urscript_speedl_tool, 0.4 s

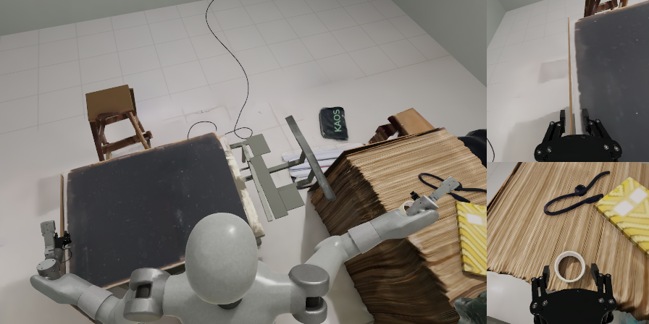R 771 1093 477, 56 70 43, 61 -1 -79, 70. L -772 1256 376, -38 58 72, 92 19 33, 29. Camera 1304, 2 86 52, 100 -2 0

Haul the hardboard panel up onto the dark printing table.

speedl(in_tool([0.000, 0.000, 0.000, 0.00, 0.00, 0.00]), a=5) # right
rq_move(0) # right
speedl(in_tool([-0.010, -0.002, 0.008, 0.00, 0.00, 0.00]), a=5) # left
rq_move(152) # left
